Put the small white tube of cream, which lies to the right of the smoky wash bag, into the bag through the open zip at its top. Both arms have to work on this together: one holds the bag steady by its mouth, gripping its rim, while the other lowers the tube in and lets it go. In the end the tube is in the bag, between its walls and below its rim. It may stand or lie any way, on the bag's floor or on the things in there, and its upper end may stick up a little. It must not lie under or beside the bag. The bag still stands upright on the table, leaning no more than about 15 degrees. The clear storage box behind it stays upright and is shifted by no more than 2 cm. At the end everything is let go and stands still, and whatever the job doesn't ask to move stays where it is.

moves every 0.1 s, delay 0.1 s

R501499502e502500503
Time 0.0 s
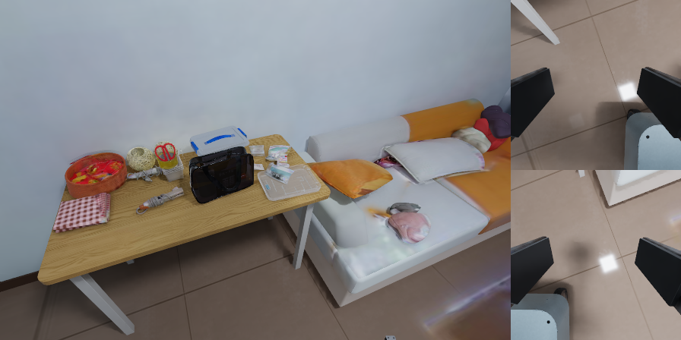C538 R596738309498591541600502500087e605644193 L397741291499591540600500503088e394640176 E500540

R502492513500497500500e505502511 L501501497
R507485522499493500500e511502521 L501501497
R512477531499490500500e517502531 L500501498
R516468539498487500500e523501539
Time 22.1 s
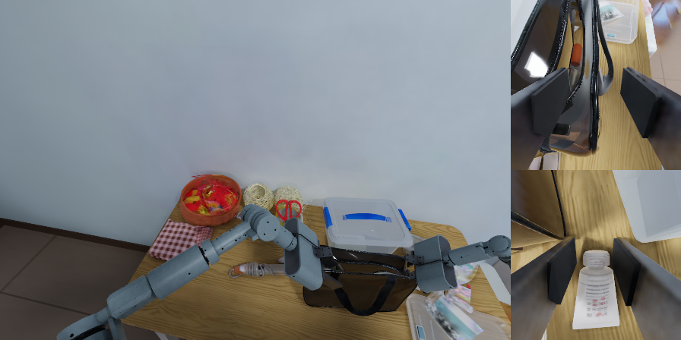C540 R616700358458588523535492593037e631634254 L554660335570571494493498400052e432614284 E500540

R499502501 L500502500
R499502501 L500502500
R499502500 L499503500
R499502500 L499503500
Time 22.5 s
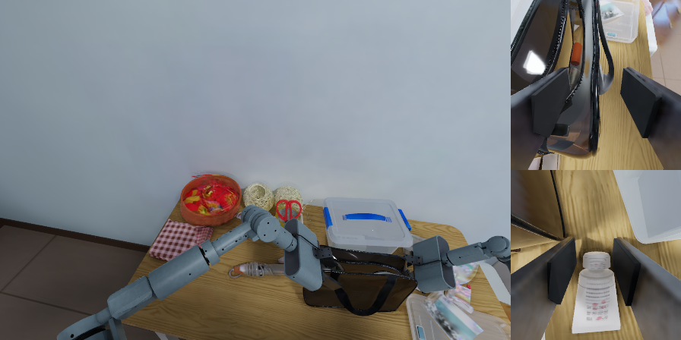C540 R615700358458588523535492593037e631634254 L554661335570571494493498400052e432614284 E500540

R499502501 L500503500
R500501501499500500495 L500501499500500500495
R500500500499500500495 L500500500500500500495
R500500500500500500493 L500500500500500500493
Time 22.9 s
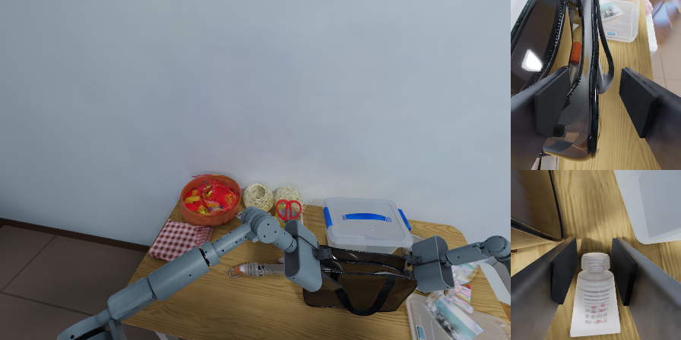C540 R615701358459588523535492593034e630634255 L554662335570571494493498400049e432614283 E500540

R500500500500500500493 L500500500500500500493
R500500500500500500493 L500501500500500500493
R500500500500500500493 L500500500500500500493
R500500500500500500493 L500500500500500500493
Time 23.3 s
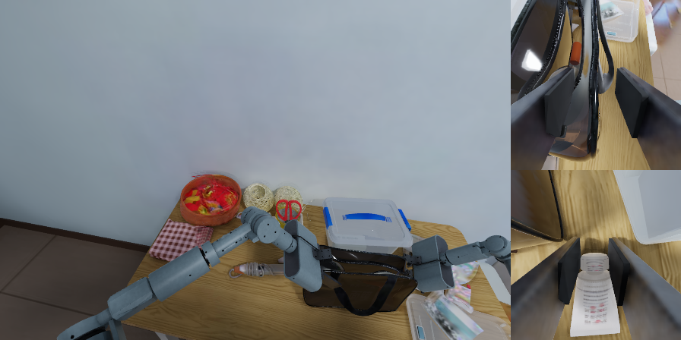C540 R615701358459588523535492593027e630633255 L554662335570571494493498400040e432614283 E500540

R500500500500500500495 L500500500500500500493
R500500500500500500495 L500500500500500500493
R500501500500500500506 L500500500500500500493
L500500500500500500493
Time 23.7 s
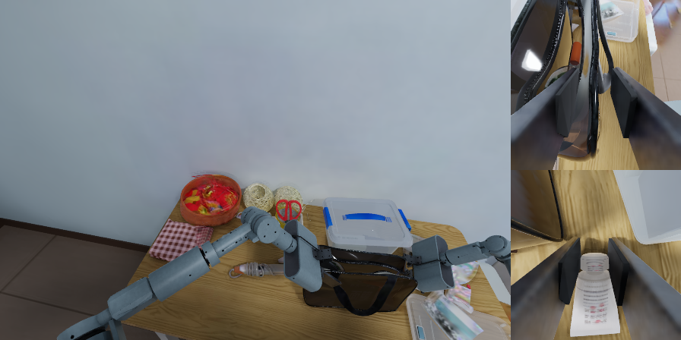C540 R615701358459588523535492593027e630633255 L554662335570571494493498400030e432614283 E500540

L500500500500500500493
L500500500500500500493
L500500500500500500493
L500501500500500500493
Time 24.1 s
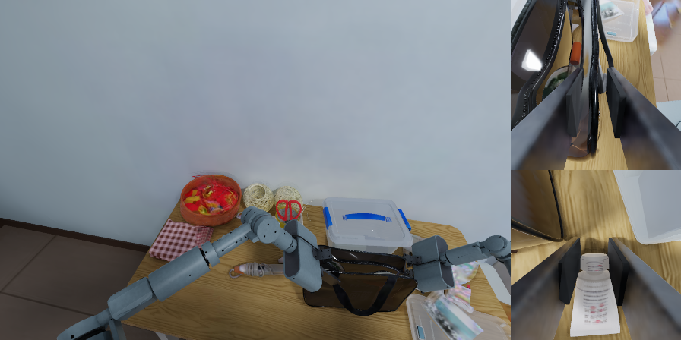C540 R615701358459588523535492593027e630633255 L554662335570571494493498400020e432614283 E500540

L500500500500500500493
L500500500500500500493
L500500500500500500495
L500500500500500500495
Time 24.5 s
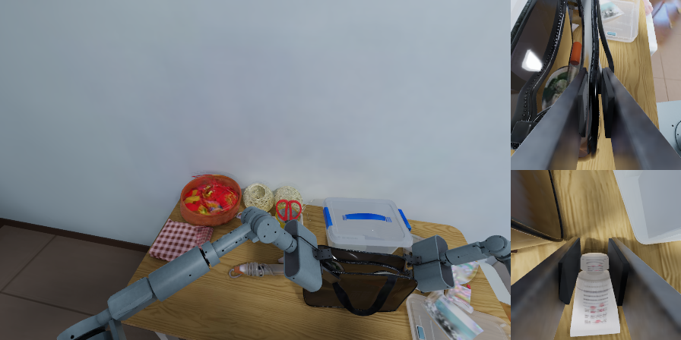C540 R615701358459588523535492593027e630633255 L554662335570571494493498400011e432614283 E500540

L500500500500500500495
hold
hold
hold
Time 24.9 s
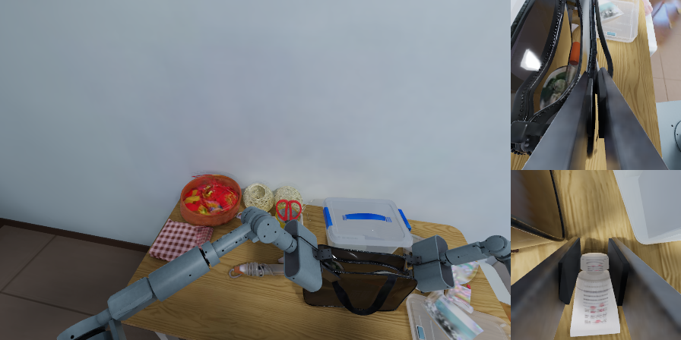C540 R615701358459588523535492593027e631634254 L554662335570571493493498400003e432614283 E500540

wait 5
R511480496505505503500
R522459492510511507500
R522456492512513507500
R516458494511513506500
R509466494511513507500
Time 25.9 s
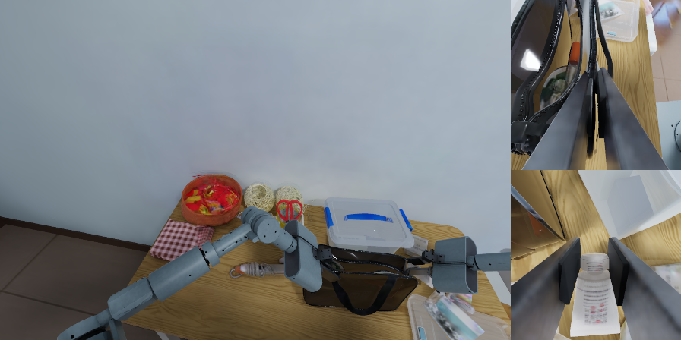C540 R622685357456580541550483585027e633637242 L554662335570571493493498400003e432614283 E500540

R502472497511512507500
R500473498511512508500
R497471499511512508500
R496471499511513508500
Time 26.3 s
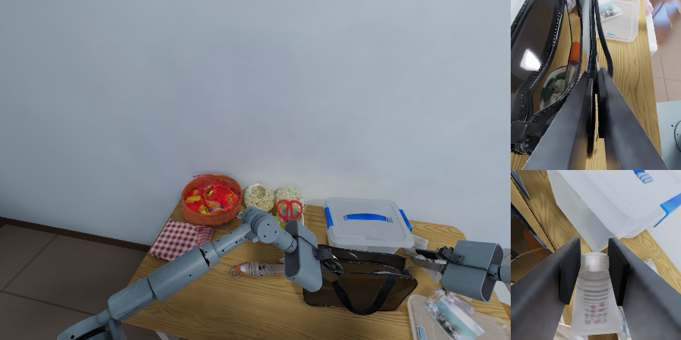C540 R623671357457565563567476570027e628641228 L554662335570571493493498400003e432614283 E500540

R495471499511513507500
R493471499511512507500
R491471499511512508500
R489473498511512508500
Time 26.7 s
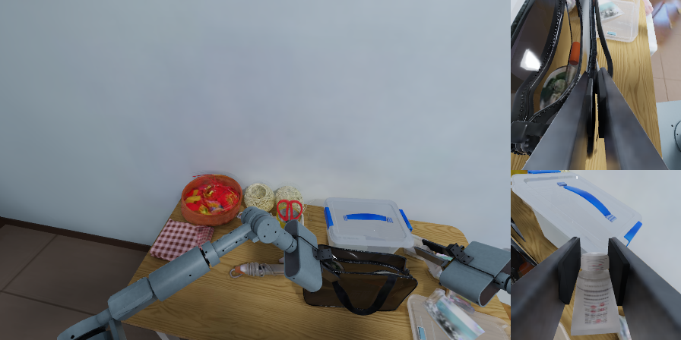C540 R621657358465548580582474551027e616645217 L554662335570571493493498400003e432614283 E500540

R487473499511512508500
R484473498511513508500
R482473498511513508500
R480474498511513508500
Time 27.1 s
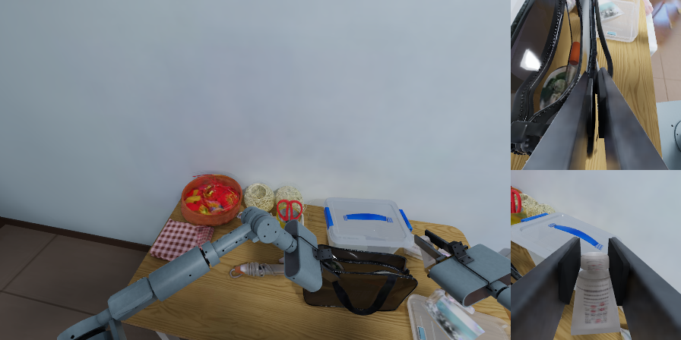C540 R615644358477529593593478530027e597647209 L554662335570571493493498400003e432614283 E500540

R480475498511512508500
R479475498511512508500
R480474498511512508500
R487486499506506505500e487495486
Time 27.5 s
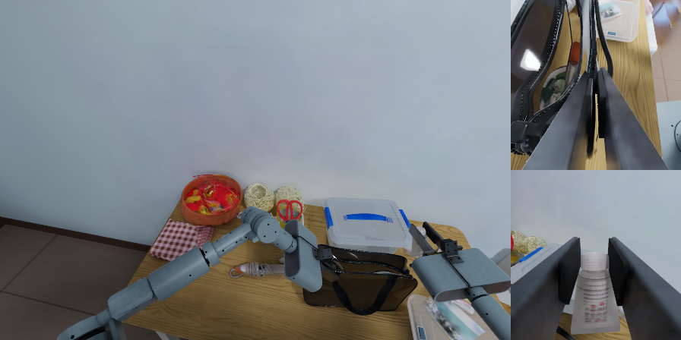C540 R608633357494511599599485508027e576644203 L554662335570571493493498400003e432614283 E500540

R495498499e507501491
hold
hold
hold
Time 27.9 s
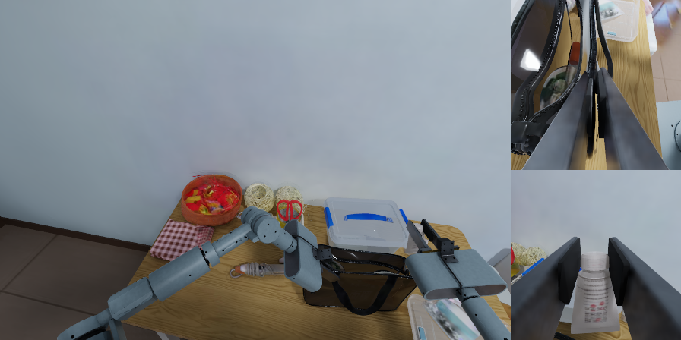C540 R606630357497507600599488504027e573643199 L554662335570571493493498400003e432614283 E500540

hold
R495499498501501501500
R489499496501503501500
R486501495501503502500
R486500495501502502500e505499484
R486500495500502502500e510500483
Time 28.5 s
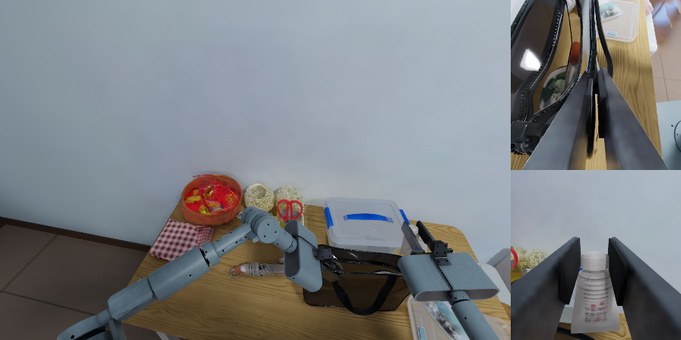C540 R601630355501506600600491500027e569641196 L554662335570571493493498400003e432614283 E500540

R485500495500502501500
R491500496501502501500
R489500496501502502500
R487501496501503501500
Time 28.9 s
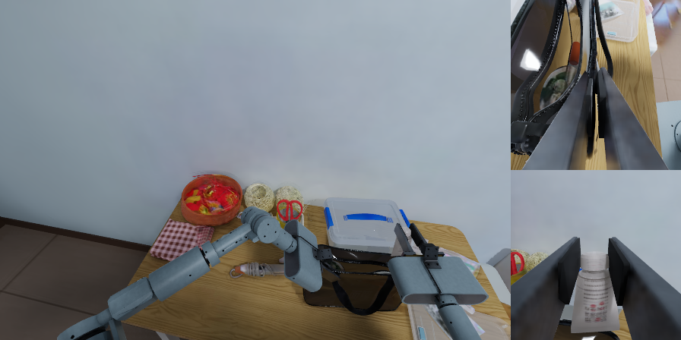C540 R596630353503505600600492497027e570640192 L554662335570571493493498400003e432614283 E500540

R486501495501503502500e502498489
R486501495e502498490
R487500495500502501500
R487500495501503502500
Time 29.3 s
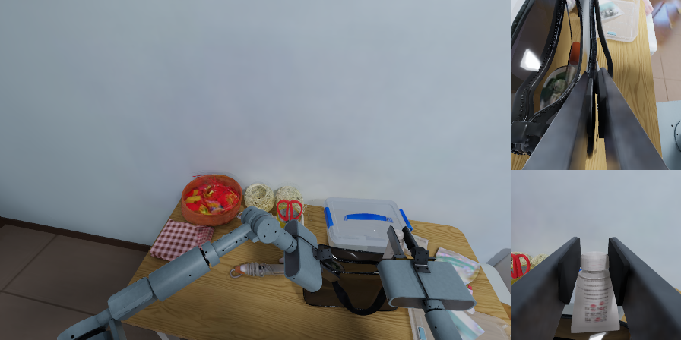C540 R591630351507504600600495493027e569639187 L554662335570571493493498400003e432614283 E500540

R489500496e500498493
R490504497500501501500
R491508497500503501500
R489509496501502501500
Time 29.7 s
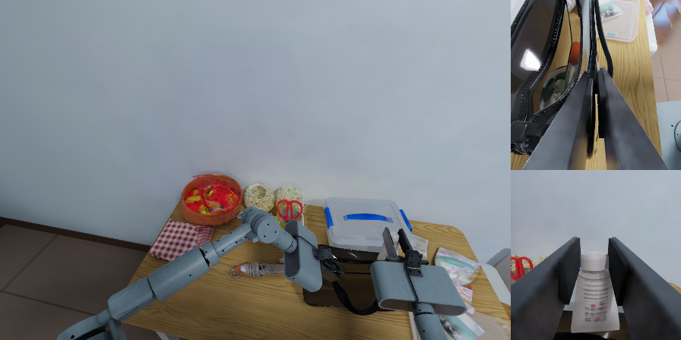C540 R587631349512503599599497488027e568638185 L554662335570571493493498400003e432614283 E500540

R488508496501501501500e513502494
R490508497500501501500
R492507497500502501500
R494505498
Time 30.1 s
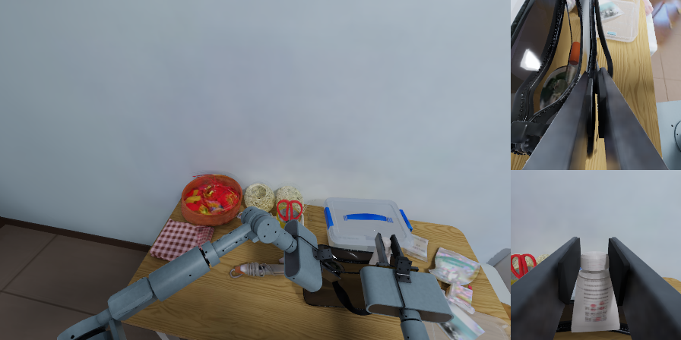C540 R583634348514502599599498486027e572638182 L554662335570571493493498400003e432614283 E500540

R496506499
R500508500
R500509500
R500507500
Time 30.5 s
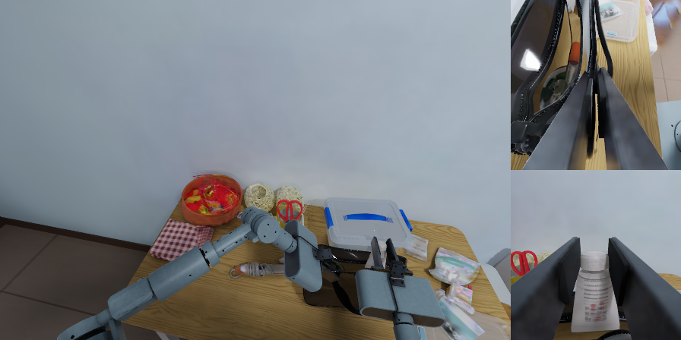C540 R581637347515502599599499485027e573638182 L554662335570571493493498400003e432614283 E500540

R500506500
R500505500e512503501
R500505500e512503501
R499505500
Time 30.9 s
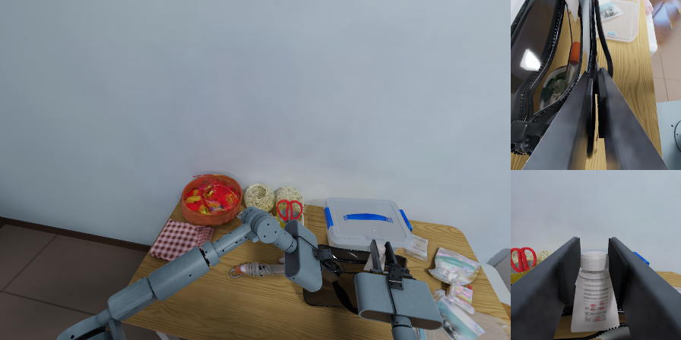C540 R581640347515503599599499485027e578640182 L554662335570571493493498400003e432614283 E500540

R500505500
R500504500
R500503500
R500503500
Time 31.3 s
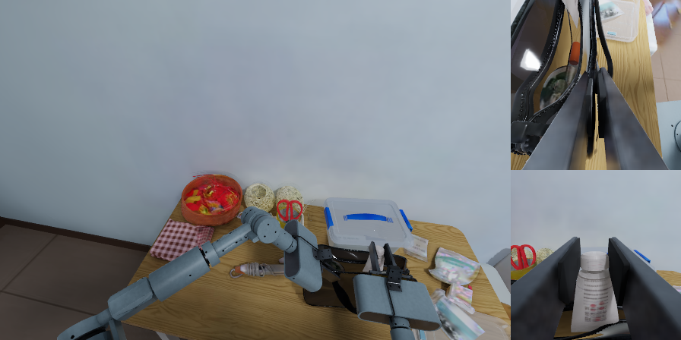C540 R581642347515503599599499485027e580640182 L554662335570571493493498400003e432614283 E500540

R500502500
R500502500
R500502500
R500502500
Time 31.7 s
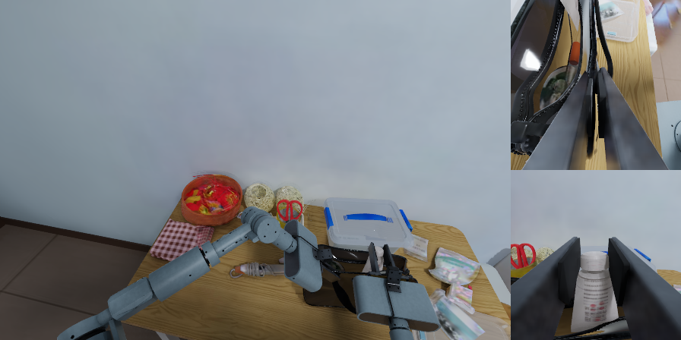C540 R581643347515503599599499485027e582641182 L554662335570571493493498400003e432614283 E500540

R500502500
R500503500
R500502500
R500502500
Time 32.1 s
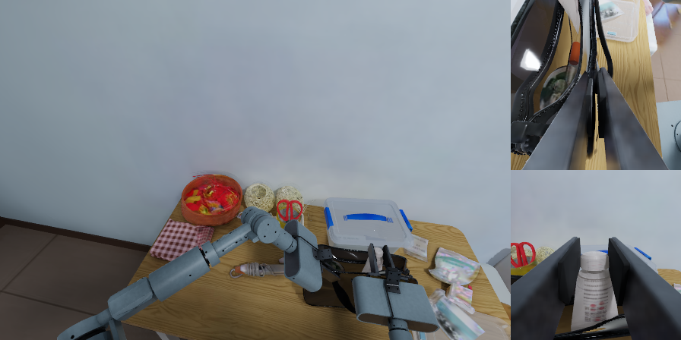C540 R581644347515503599599499485027e583641182 L554662335570571493493498400003e432614283 E500540

R500502500
R500503500
R500502500
hold
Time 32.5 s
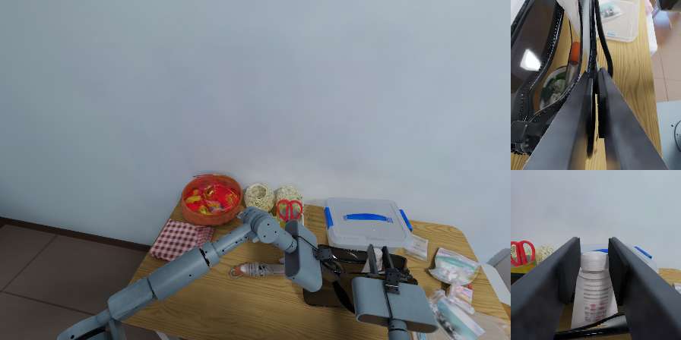C540 R581645347515503599599499485027e584641183 L554662335570571493493498400003e432614283 E500540

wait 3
R501506501
R501512502498500501500
R500514503
R501514502498500500500
